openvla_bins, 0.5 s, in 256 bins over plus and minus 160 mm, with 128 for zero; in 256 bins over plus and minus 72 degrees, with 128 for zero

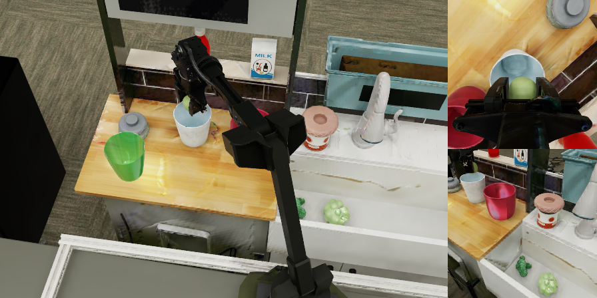R -67 -90 1085, -5 51 86, -58 -72 39, 32. Camera 1091, 0 -58 -82

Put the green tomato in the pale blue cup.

128 146 150 127 128 129 0
